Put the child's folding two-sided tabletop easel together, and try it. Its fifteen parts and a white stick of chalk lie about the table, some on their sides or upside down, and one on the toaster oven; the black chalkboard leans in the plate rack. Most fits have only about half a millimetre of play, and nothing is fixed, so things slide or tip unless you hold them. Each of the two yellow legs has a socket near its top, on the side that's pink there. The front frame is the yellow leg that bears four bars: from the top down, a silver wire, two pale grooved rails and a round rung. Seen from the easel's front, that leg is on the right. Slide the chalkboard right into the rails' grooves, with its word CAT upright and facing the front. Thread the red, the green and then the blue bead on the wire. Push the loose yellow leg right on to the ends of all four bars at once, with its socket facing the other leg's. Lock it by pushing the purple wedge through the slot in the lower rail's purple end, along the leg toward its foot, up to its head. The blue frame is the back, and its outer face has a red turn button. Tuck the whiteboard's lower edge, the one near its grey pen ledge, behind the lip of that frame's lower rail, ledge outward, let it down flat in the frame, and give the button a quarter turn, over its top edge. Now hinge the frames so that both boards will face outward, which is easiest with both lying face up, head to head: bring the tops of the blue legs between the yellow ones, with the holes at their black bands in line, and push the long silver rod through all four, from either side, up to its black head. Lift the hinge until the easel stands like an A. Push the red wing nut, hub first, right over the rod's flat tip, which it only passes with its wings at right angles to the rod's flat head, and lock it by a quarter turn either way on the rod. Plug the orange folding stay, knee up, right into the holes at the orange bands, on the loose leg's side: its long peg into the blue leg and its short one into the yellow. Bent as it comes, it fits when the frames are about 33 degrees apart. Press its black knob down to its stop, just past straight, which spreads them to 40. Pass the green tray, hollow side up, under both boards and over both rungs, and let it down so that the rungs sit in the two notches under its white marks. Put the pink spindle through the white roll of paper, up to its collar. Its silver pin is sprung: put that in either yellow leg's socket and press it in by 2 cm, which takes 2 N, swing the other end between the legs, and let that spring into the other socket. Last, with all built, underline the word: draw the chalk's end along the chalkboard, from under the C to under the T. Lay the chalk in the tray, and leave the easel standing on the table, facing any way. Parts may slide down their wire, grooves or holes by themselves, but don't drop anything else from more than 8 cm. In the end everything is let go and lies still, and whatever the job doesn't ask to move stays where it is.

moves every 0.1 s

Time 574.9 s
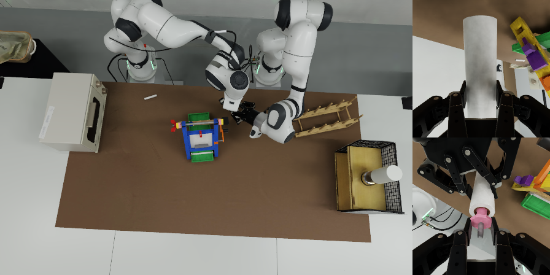C575 R529815387503598522414513451032e431734441 L531831383433545559432494427043e592728437

R503519497
R501514498
R500508499
R499508500
R499508500
R499508500
R499508500
R499508500
R499508500
R499508500
R499508500
R499508500
R499504500
R499501500
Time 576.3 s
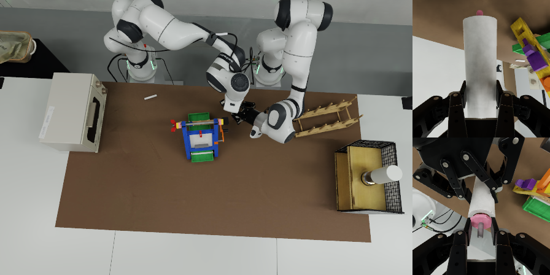C575 R530817386503598522414513451032e432735440 L531831383433545559432494427043e592728437

R499501500499500501514
R499501500499500501514
R499501500499500501514
R498502501499500501509
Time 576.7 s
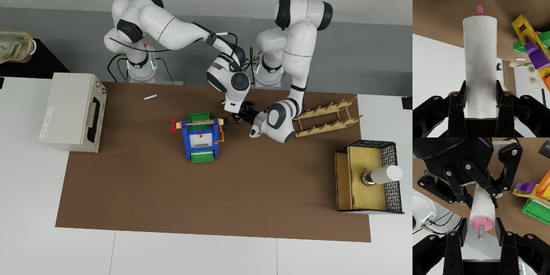C575 R531817384504598520414513450046e432735440 L531830385432544559432495426043e592727437

R496503505 L501502496
R496501508 L503503494
R496500508 L503504494
R496499507 L503504494
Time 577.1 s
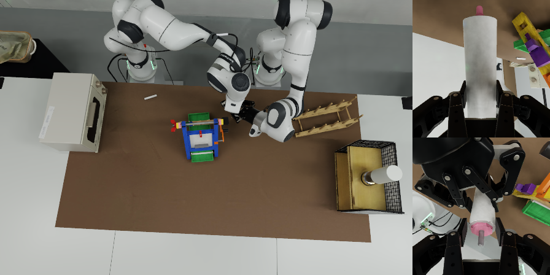C575 R532818385503598520414513450046e433735439 L530830385432544559432494427043e592727438

R495499506 L503504494
R494498505 L503504494
R495498504 L503504495
R496498503 L502503496
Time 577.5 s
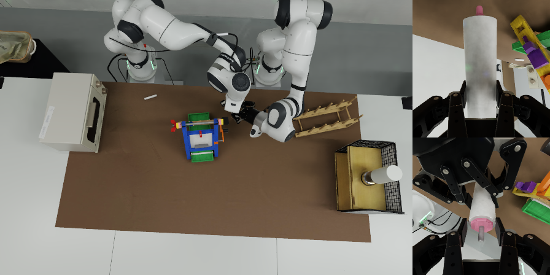C575 R531818386502598520414512450046e433735440 L531830384432545558433494426043e592727438

R497498503 L501502497
R498498502 L501502498
R499498501 L501502499
hold
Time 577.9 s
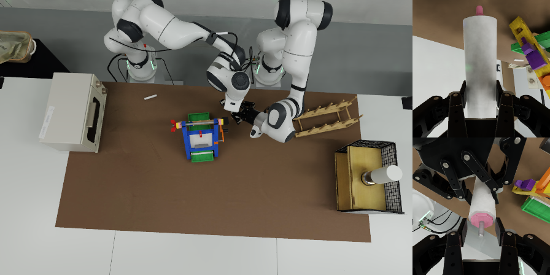C575 R530818386502598520414512450046e432735440 L531831383432545558433494426043e592727437

hold
hold
hold
hold
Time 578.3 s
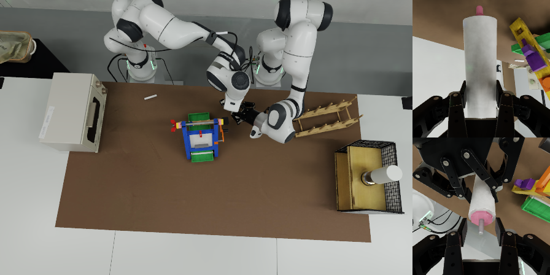C575 R530817386502598520414512450046e432735440 L531831383432545558433494426043e592728437

hold
R500489497
R500477494501501500500
R500465491
R502458489
R495469493501498495500
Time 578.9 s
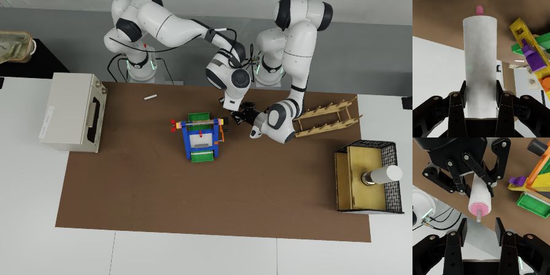C575 R529809384502598520414511451046e431734441 L531831383432545558433494426043e592728437

R487483498500495492500
R474498505499492489500 L502488499
R463507510497489487500 L504478497500499499490
R456512515496488485500 L505468496500499498490
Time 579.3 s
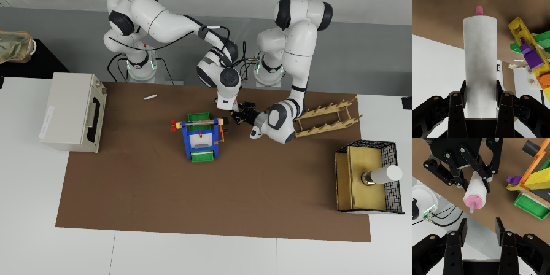C575 R523807385509597520418519446046e425730446 L531829382432546558433495426042e592727438

R452503517495489486500 L508459496499499497490
R450493517495490487500 L509453496498499497490
R450484515494491488500 L511450496498499497490
R465486511495493490500 L509463499
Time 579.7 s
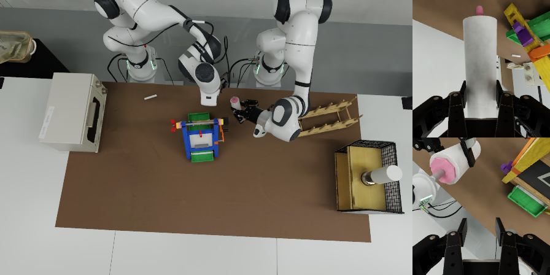C575 R509805389518597519425526440046e413723459 L533817380433549556434496425042e591725443

R463478509495493490500 L509456498499498497490
R458470507495491489500 L510447497499497496490
R449464501495489487500 L509436495498497495490
R441460497494488485500 L509428494496496493490
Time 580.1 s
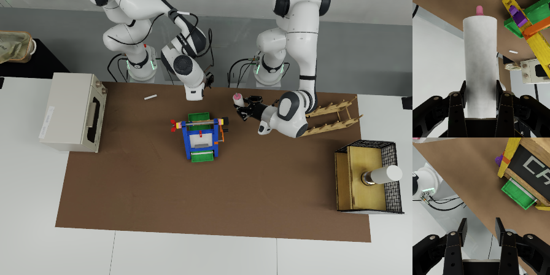C575 R496797389526595517432530434046e404721470 L535802378434552554436498424042e590724450

R444464495495488485500 L506432496496496493490
R450470494495488486500 L503439499496495492490
R457476493495489487500 L501447500496495493490
R474486495496491491500 L501464501497497495490
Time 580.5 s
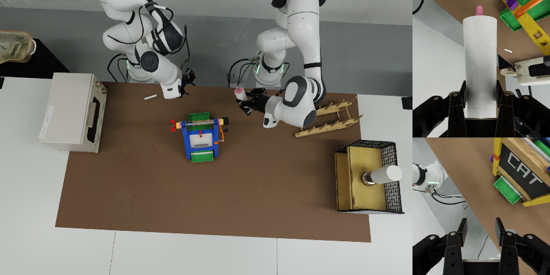C575 R479787387536592516441536427046e396721479 L536784376437560548439500421042e588723458

R475488493496490490500 L498466502497497495490
R473487490496489489500 L496465503497496493490
R467485485496488488500 L493460503496495491490
R474487487496491490500 L494468503497496493490
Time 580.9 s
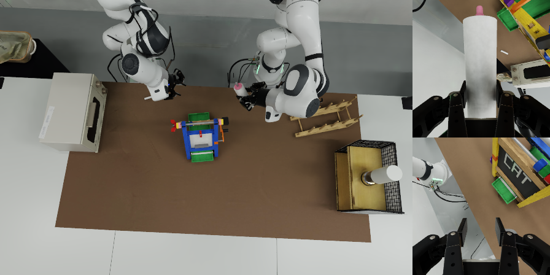C575 R471785384542589517450538423046e393722482 L535776376438565544443501418042e587723463

R474487485496491490500 L492472504497497493490
R473486484495490489500 L491476505497497493490
R468485481495488487500 L490477504497497493490
R476487484495491490500 L492482503497498495490
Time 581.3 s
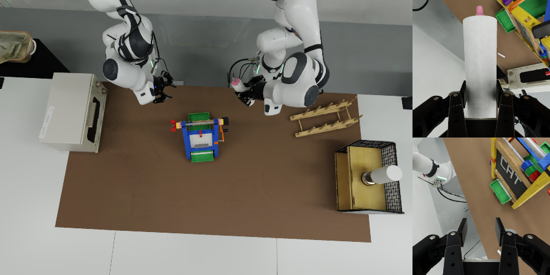C575 R460781380551584518460541418046e390722482 L533768377442572539447503415042e585723467

R475486479495490489500 L495488502498499497490
R476485475494488488500 L497494501
R474484471494487487500 L498498500
R475485460494487485500 L498499500
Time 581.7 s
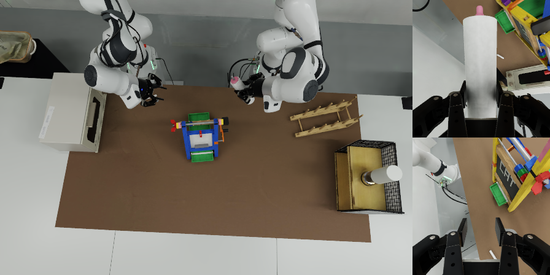C575 R451778376559578519473542413046e389722480 L532766378443574537448503415042e585723468

R479487452493486485500 L498499500
R486491453494487487500 L498499500
R498496449494487488500
R509499445494487489500
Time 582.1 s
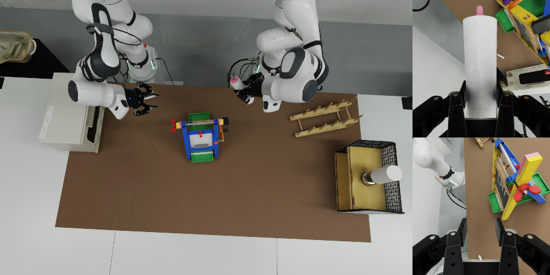C575 R446775366568569522488541410046e391721470 L532766378444574537447503415042e585723468

R515501443494487489500
R522504443495489491500
R526506447495490493500
R526506453495491495500
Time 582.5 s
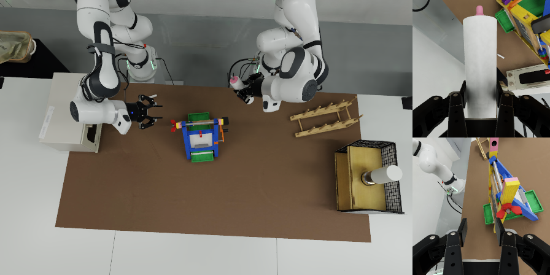C575 R452777353573563526499539408046e397722455 L531765378444574537447503415042e585723468

R524505460495492496500
R517502470496494498500
R516501475496495498500
R515500478496495498500
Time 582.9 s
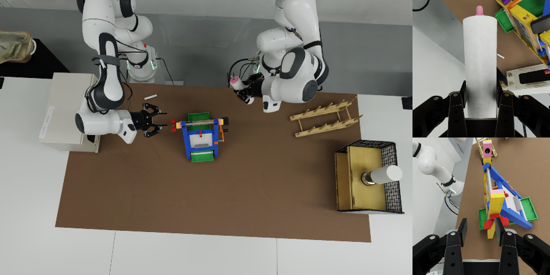C575 R457778347574561528503538408046e401724447 L532765378443573537447503415042e585723468

R515500480496496498500
R514502481496496498500
R513503482497496499500
R513503483497496499500
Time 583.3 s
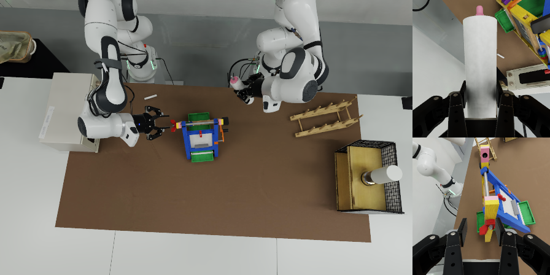C575 R459778344575560528504538408046e403726444 L532765378443573537447503415042e585723468

R513503483497496499500
R513502483497496498500
R511502485497496498500
R508502487497496499500
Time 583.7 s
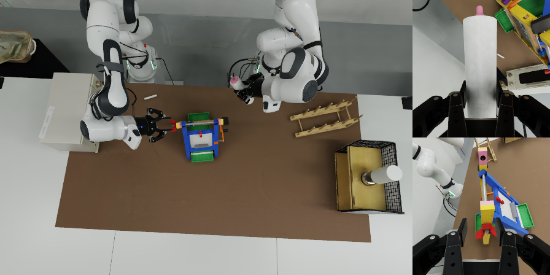C575 R461779342575560529505538408046e404726442 L532765378443573537447503415042e585723468

R506502489497496499500
R505501490496497499500
R505500490496497499500
R505500491497497499500
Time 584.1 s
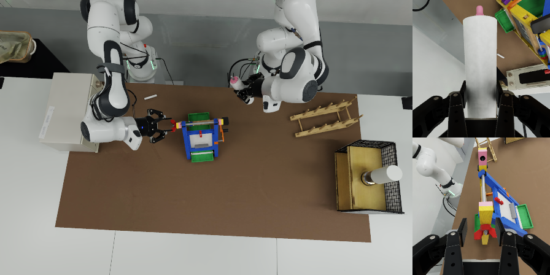C575 R462779342575560529507537407046e405727441 L532765378443573537447503415042e585723468

R504501491498498500500
R503502494
R501501496
hold
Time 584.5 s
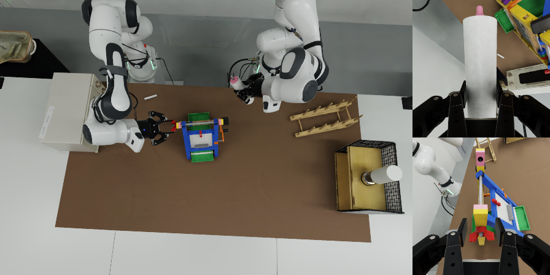C575 R463779339574560529508535407046e406728439 L532765378443573537447503415042e585723468

R498499500
R498498501
R499499502
R500499502
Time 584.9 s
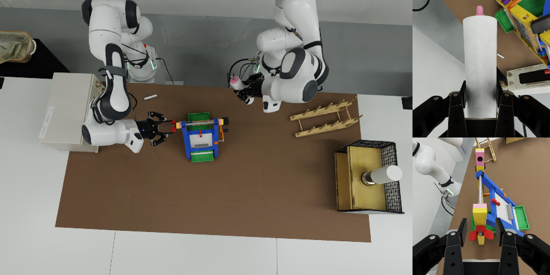C575 R463779339574560529508535407046e406728438 L532765378443573537447503415042e585723468

R501500502
R501500502
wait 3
L505493512498498495490
L510487524496496491490
L510486525496496491490
L502483527493494487490
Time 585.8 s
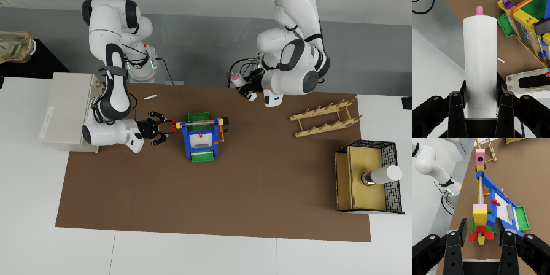C575 R463779339574560529508535407046e406728438 L533763380447577535450504414042e584723472

L495484526492492483490
L482489511492492482490
L471493494492492482490
L468497481493493484490
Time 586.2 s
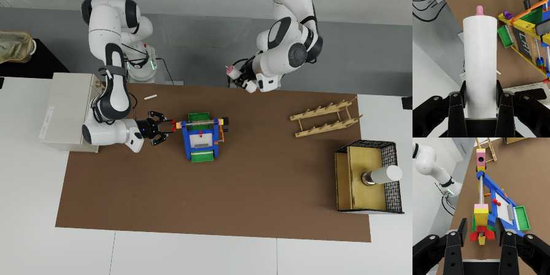C575 R463779340574560529508535407046e405728439 L528758385460589523458505409042e581725480

L469499469494494487490
L472499460496494488490
L474497453496494489490
L480497460498496492490
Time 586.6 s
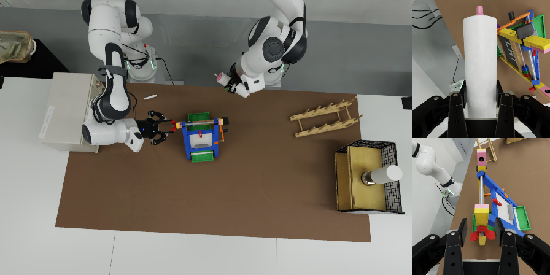C575 R463779340574560530508536407046e405728439 L520758377472595514465504406042e580724473

L480496459498497493490
L480495456498497493490
L478494452497496492490
L480494461498497495490
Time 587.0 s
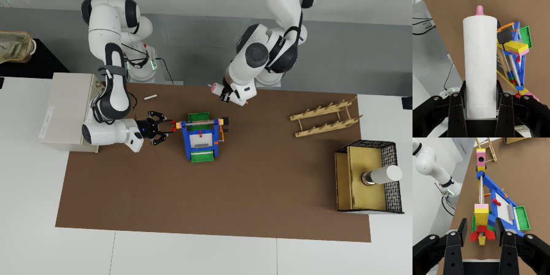C575 R463779340574560529508535407046e405728439 L515757366480598510469503405042e581724460

L478495460498497495490
L477496458498497495490
L473497454498497494490
L475498464499498496490
